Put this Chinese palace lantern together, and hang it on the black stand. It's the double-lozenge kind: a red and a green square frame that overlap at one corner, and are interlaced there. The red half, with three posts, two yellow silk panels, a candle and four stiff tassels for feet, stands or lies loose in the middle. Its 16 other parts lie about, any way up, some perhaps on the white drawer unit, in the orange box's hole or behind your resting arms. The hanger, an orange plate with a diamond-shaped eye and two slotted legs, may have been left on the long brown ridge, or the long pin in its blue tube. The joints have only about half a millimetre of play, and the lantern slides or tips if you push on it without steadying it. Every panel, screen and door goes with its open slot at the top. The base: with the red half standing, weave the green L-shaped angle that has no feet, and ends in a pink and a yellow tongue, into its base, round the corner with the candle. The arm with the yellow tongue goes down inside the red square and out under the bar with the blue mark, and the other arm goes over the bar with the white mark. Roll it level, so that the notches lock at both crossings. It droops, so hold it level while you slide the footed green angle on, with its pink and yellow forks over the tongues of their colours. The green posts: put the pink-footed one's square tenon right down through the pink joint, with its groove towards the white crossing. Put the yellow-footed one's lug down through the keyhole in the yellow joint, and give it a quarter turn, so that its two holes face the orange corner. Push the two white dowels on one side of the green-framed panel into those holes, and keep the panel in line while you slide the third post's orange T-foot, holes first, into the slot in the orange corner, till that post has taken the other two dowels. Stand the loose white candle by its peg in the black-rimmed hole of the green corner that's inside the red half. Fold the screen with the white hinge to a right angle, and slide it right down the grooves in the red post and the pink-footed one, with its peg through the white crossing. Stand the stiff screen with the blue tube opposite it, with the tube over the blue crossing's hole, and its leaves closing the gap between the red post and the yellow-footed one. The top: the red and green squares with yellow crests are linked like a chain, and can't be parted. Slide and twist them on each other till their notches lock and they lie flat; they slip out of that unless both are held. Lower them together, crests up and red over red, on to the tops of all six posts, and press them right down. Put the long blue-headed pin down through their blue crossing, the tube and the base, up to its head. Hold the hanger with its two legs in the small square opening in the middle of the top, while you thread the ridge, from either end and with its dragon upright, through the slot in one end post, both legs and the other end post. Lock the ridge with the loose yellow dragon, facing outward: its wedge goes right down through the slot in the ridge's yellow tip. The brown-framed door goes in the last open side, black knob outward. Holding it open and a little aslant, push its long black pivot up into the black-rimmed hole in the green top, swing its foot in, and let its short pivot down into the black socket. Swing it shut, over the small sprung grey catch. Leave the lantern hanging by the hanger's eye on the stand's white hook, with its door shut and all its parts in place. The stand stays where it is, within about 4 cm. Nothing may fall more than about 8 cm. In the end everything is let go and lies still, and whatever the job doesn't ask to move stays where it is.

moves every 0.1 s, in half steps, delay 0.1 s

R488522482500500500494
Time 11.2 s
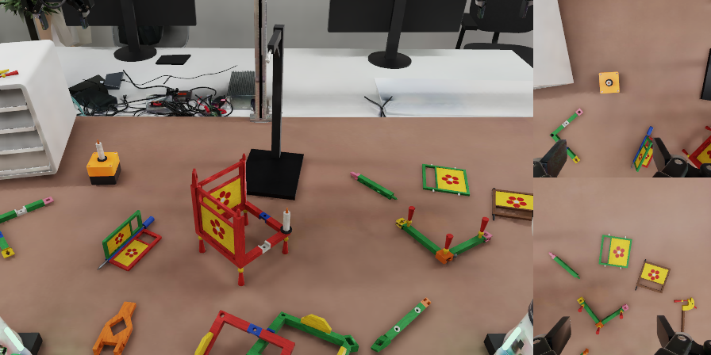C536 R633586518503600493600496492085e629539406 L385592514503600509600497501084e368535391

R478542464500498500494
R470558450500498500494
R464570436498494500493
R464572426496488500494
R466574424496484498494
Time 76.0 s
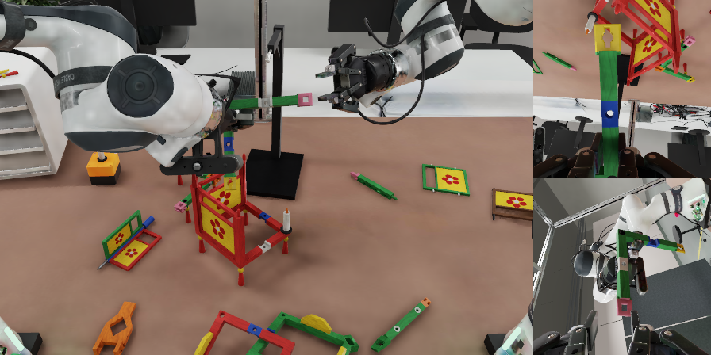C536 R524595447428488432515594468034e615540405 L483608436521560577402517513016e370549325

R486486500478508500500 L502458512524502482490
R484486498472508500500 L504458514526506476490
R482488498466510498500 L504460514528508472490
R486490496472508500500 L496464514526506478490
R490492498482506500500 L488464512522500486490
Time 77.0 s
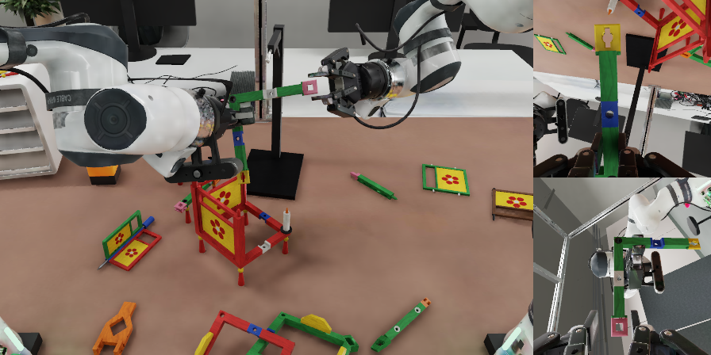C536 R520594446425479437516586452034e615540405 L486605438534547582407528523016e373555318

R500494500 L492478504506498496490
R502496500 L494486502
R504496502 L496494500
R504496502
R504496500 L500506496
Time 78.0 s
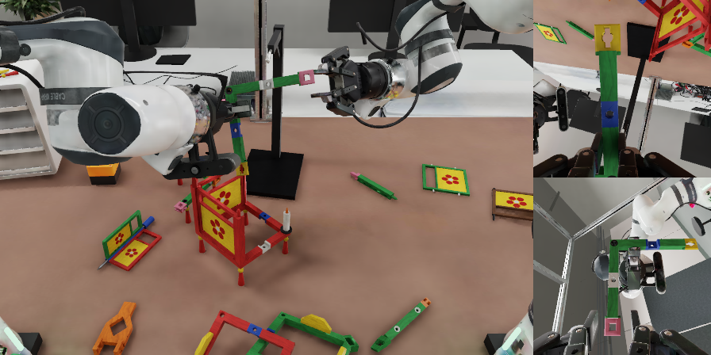C536 R520593447424477439514586450034e615540405 L485602438534543584407529523016e371556317

L502504500
L502504502
L502504502
R484494488 L502504502
R466486474 L502504502
R452480464 L502504502
R446476458
R456478464
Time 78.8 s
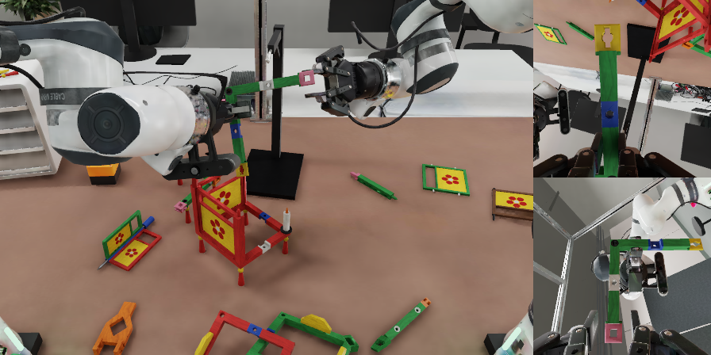C536 R516591444424477439514586450034e615539403 L485602438534543584407529523016e371556317

R464482470
R470484476
R474486482 L502496500
R476488482 L502496500
R476490484 L502496500
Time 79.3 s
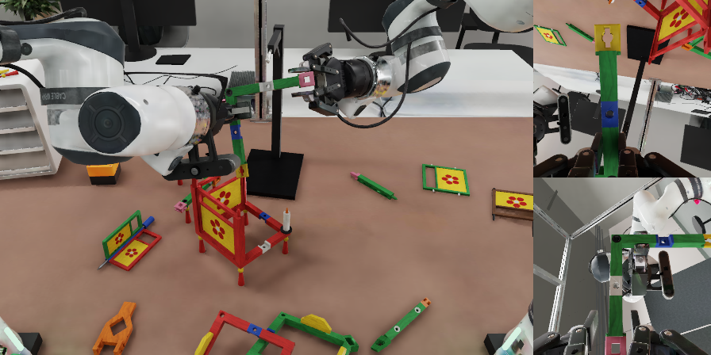C536 R510589439424478438515586451034e615538399 L485603438534544583407529523016e371556317

R482492488 L502496500
R482492488 L502496500
R482492488 L502496500
R480492488 L502496500
R482492488
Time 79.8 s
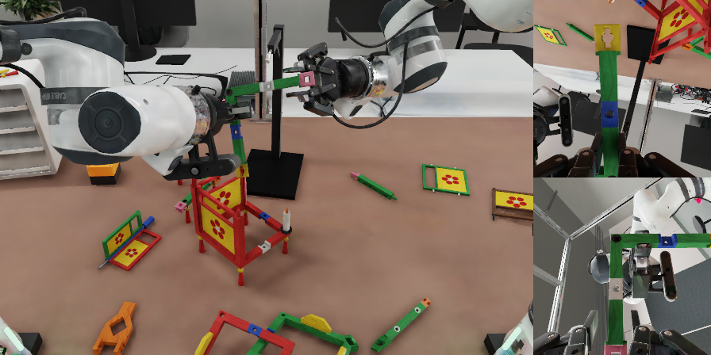C536 R508588437424478438515586451034e615537398 L485603438534544583407529523016e371556317

R486494490
R490494494
R492494496
R492494498
R494494498
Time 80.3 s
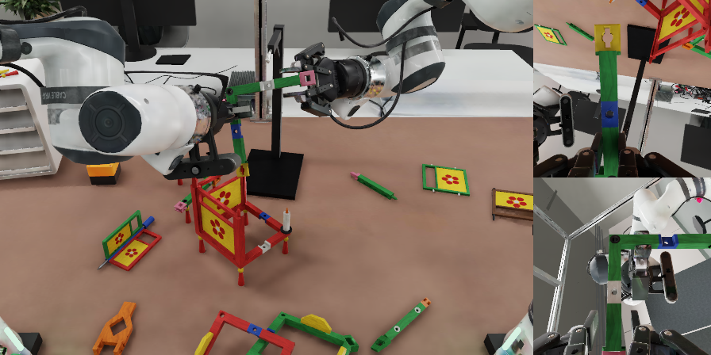C536 R507587436424478438515586451034e615537398 L485602438534543583407529523016e371556317

R494496496
R496498498
hold
hold
R502500502
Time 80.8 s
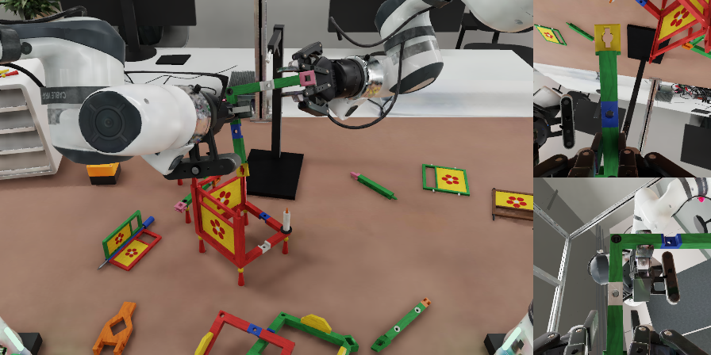C536 R505587435424477439514586451034e615537397 L485602438534543584407529523016e371556317

hold
hold
hold
R500500500500498500466
R500500500500498500466
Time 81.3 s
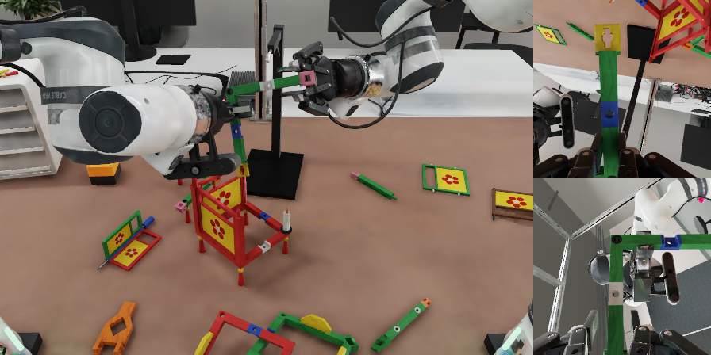C536 R506587435424477439514586451034e615537397 L485602438534543584407529523016e371556317

R502500500500500500467
R502500500500500500481
R502500500500498500484
R502500500500498500484
R502500500500498500484
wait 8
L500502500500500500514
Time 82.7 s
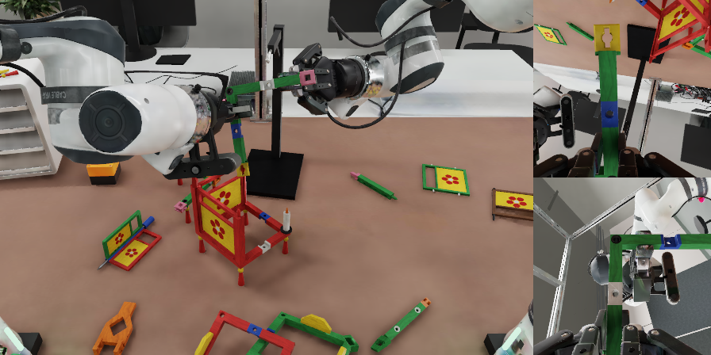C536 R506587435424477439514586450016e615537397 L485602438534543584407529523016e371556317

L500502500500500500514
L500502500500500500514
L500502500500500500506
R498504504
R498502504
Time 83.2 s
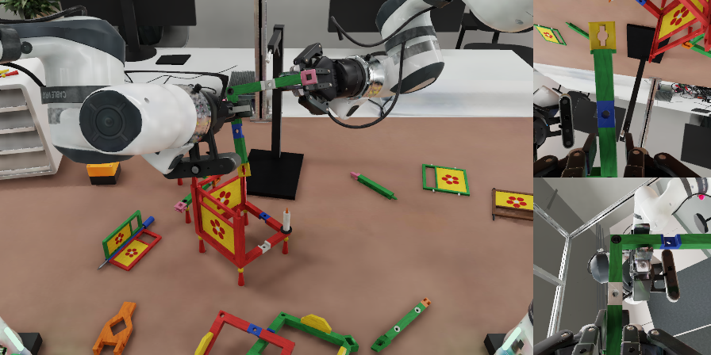C536 R506586435425477438515585450016e615537398 L485602438534543584407528523030e372556317

R498502504
R496502504
R498504504
R498504502
R498504502
R498504502
R498504502
R498504502
R498502502
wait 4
R496504496514506496490 L492492482
R494506494528510492490 L484482462
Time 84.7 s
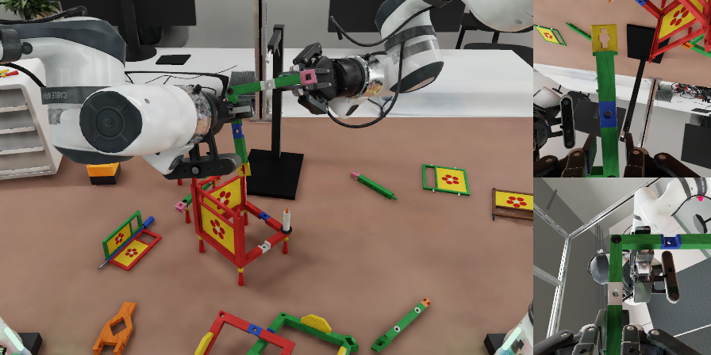C536 R506587436425478438515586451016e615537398 L485602438534543584407528523030e371556317

R492522488540514490490 L476472444
R494530480544516490490 L468464432
R492550472546516490490 L464458428
R494570466544516490490 L458458432
R500560464532512494490 L462468450
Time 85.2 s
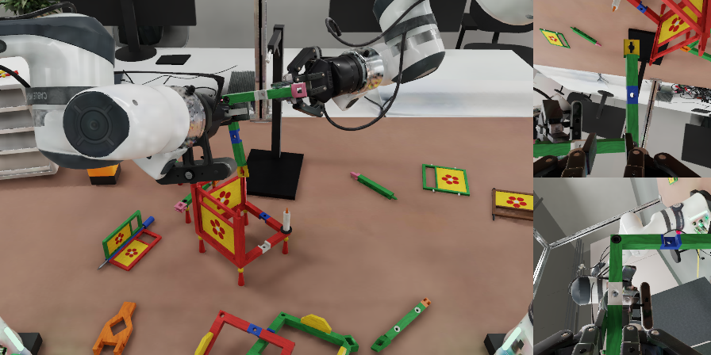C536 R502594437419498441518594471016e617536394 L484599429534544583407528523030e363556317

R500568460528512494490 L466478470
R500574462528512494490 L472490486
R500576464528512494490 L474496496
R498578460528512492490 L476500498
R498580462528512494490 L476498496
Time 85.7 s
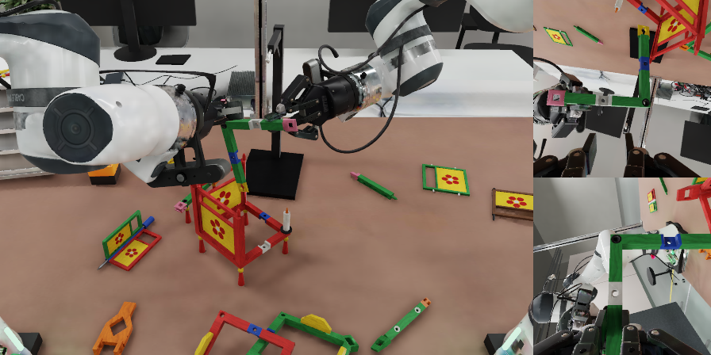C536 R500610434415513448521597489016e617535390 L482596425534543584407529523030e357557316

R498576462528512494490 L480496496
R496578464528514496490 L484496494
R496580466528516496490 L490498494
R496576468528516496490 L496500496
R496578468528516496490
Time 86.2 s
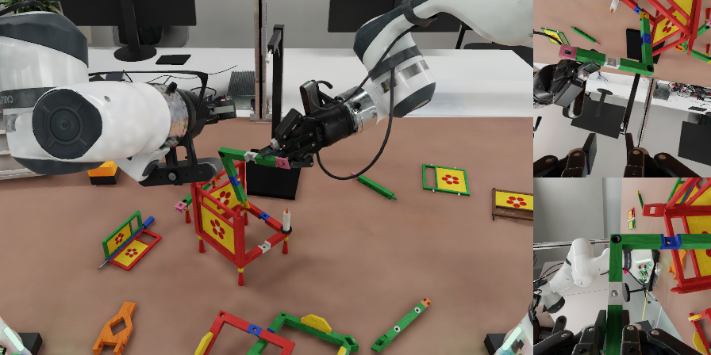C536 R497627431414527457527596507016e616535389 L479595424534543584407529523030e354559315

R498574470528516496490
R498570472526514496490 L504502502
R504548478518510496490 L504502502
R504542482516510496490 L504502502
R502538486516510498490 L504502502
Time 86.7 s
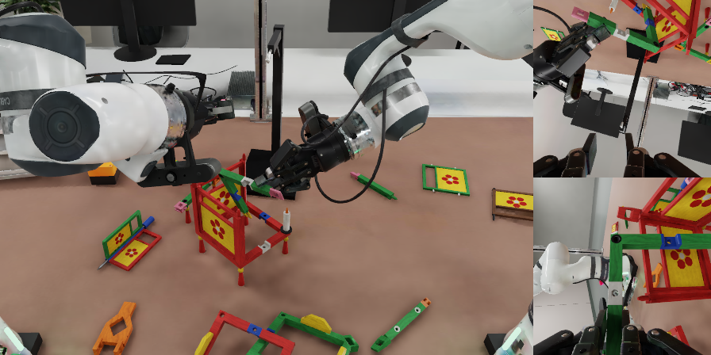C536 R495640428413537468531593522016e614535387 L479595424534543584407529523030e354559315

R502538486516512498490 L504502502
R502538484514510498490 L504502502
R504534484512508498490 L504502502
R506524486508506498490 L504502502
R506522488508508498490 L504502502
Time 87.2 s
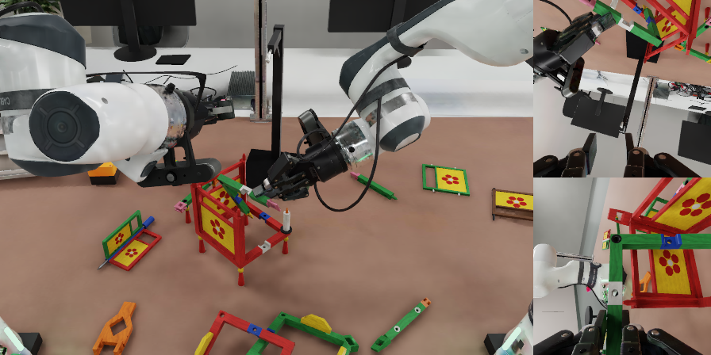C536 R494645427412541475534589530016e613535386 L479595424534543584407529523030e354559315

R506522488512510498490 L504502502
R506524488514510496490 L504502502
R508526484516510496490 L504502502
R510520484512508496490 L504502500
R510514486506506498490 L506500500
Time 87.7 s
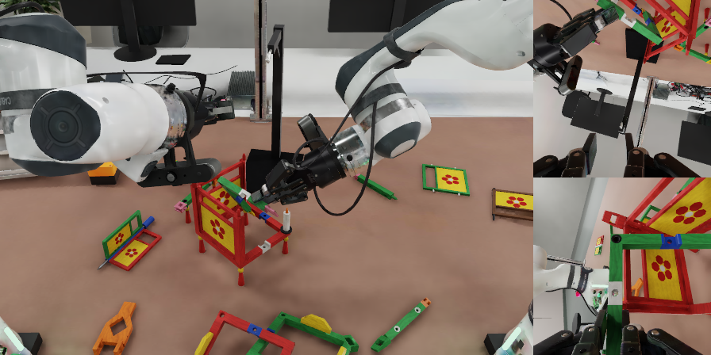C536 R494648427412545482537586536016e613535386 L479595424534543584407529523030e354559315

R512510488 L506498498
R512506490 L504496498
R512506490 L504496498
R512506490 L504496498
R512504490
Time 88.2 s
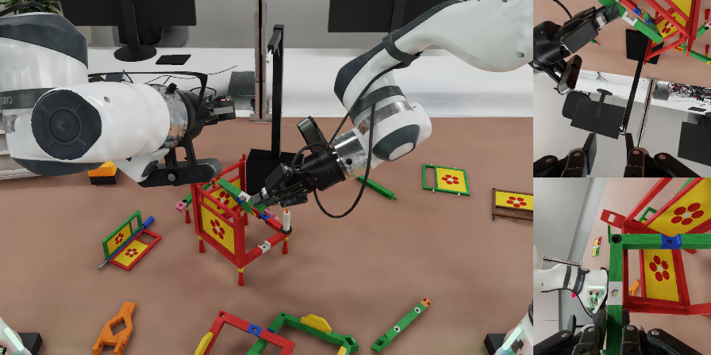C536 R494649427413546484538585537016e612535385 L479595424534544583407529523030e354559315

R510500492
R506496496
R504492500
R504490502
R504490500
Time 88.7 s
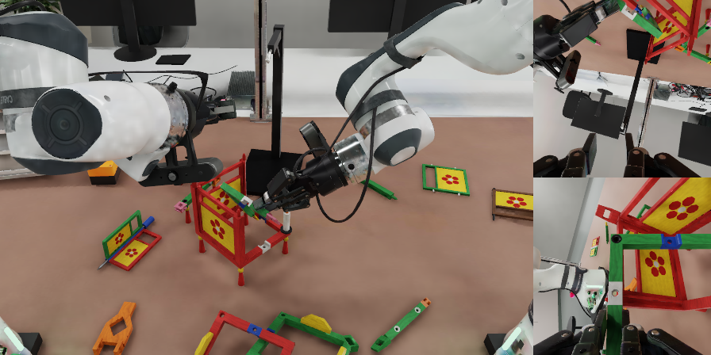C536 R495651426413546485538585537016e612535385 L480595424534543583407529523030e354559315

R502492500
R502496498
hold
hold
hold
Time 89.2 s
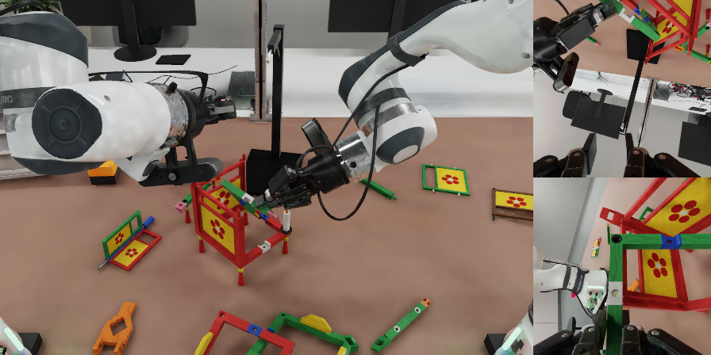C536 R495650426412546485538585537016e613535384 L480595424534543583407529523030e354559315

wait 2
R498518500500498500490
R498534498500496500490
R496554498500496498490
R494570500
R492582504502496490490
R490584506502494484490
R486564510502496484490
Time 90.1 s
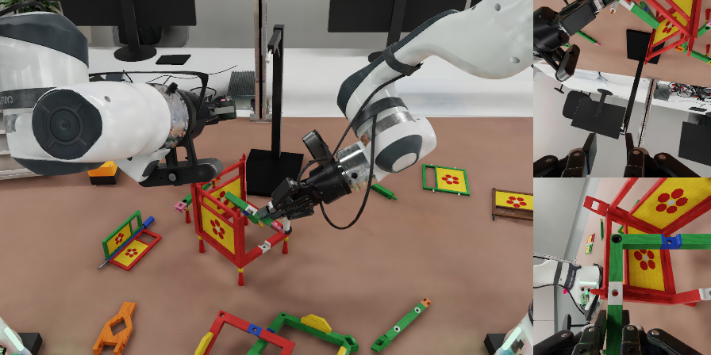C536 R497657425414549485540583538016e611536387 L480595424534543583407529523030e354559315

R482550514506494484490
R484542514508494482490
R486540514508492478490
R488542512506492476490
R486534510504494482490
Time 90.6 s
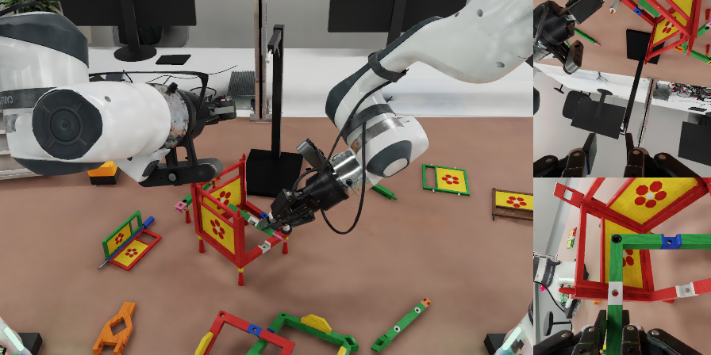C536 R498665426420558486548577542016e607537389 L480595424534544583407529523030e354559315

R484532510502496484490
R488534510502494484490
R488534512502494484490
R488534512502494484490
R486536512504496482490
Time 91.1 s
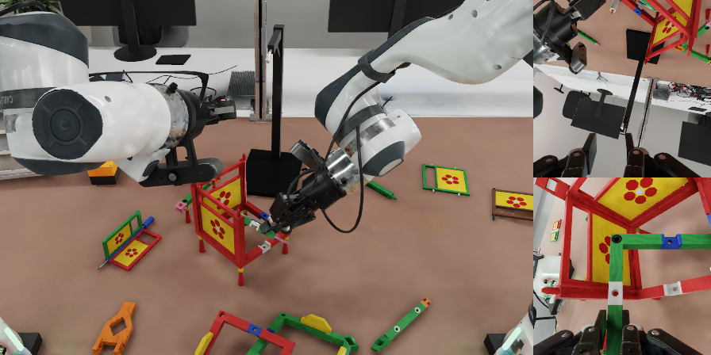C536 R499668427425565486554571545016e605538390 L480595424534543583407529523030e354559315

R486534512502496482490
R484528508502496486490
R482524508500496492490
R482520508
R484520508
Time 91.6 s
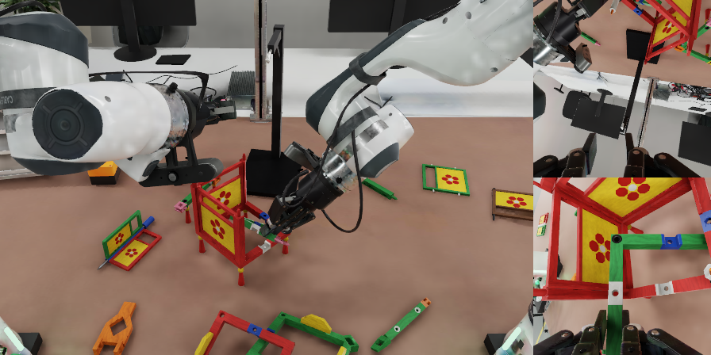C536 R499670427430570486558567547016e604539391 L480595424534543583407529523030e354559315

R484518508
R484518508
R486516508
R490512506
R494508504
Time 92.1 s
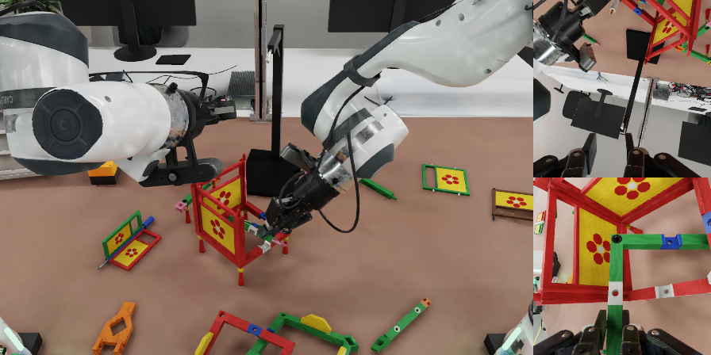C536 R498672428431571485558566548016e602540392 L480595424534543583407529523030e354559315

hold
R502496502
R504494502
R506492500
R504494498
